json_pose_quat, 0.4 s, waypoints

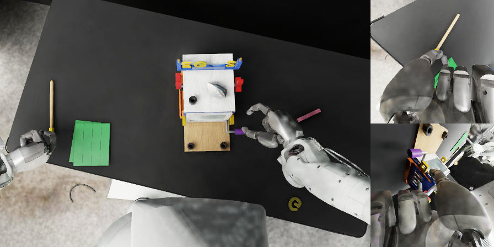R 430 -104 105, 2 68 -73, -99 9 6, 39, tips -49 -71 199, -46 -119 199, -24 -78 96, -5 -82 91, 16 -87 80. L 252 508 55, 77 24 -60, 29 -96 0, 4, tips -39 88 190, -40 98 190, -25 77 99, -5 79 94, 14 83 85. Camera 245 48 1012, 15 4 -99, 24 -97 0
{"right": {"position": [0.430, -0.104, 0.105], "rotation": [0.251, -0.617, 0.695, 0.270], "gripper": 0.039, "thumb": [-0.049, -0.071, 0.199], "index": [-0.046, -0.119, 0.199], "middle": [-0.024, -0.078, 0.096], "ring": [-0.005, -0.082, 0.091], "little": [0.016, -0.087, 0.080]}, "left": {"position": [0.252, 0.508, 0.055], "rotation": [0.067, -0.884, -0.132, -0.444], "gripper": 0.004, "thumb": [-0.039, 0.088, 0.190], "index": [-0.040, 0.098, 0.190], "middle": [-0.025, 0.077, 0.099], "ring": [-0.005, 0.079, 0.094], "little": [0.014, 0.083, 0.085]}}

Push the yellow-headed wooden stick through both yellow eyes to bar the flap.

{"right": {"position": [0.430, -0.106, 0.107], "rotation": [0.286, -0.598, 0.699, 0.269], "gripper": 0.042, "thumb": [-0.049, -0.072, 0.199], "index": [-0.046, -0.118, 0.199]}, "left": {"position": [0.251, 0.508, 0.055], "rotation": [0.064, -0.884, -0.131, -0.444], "thumb": [-0.039, 0.088, 0.191]}}
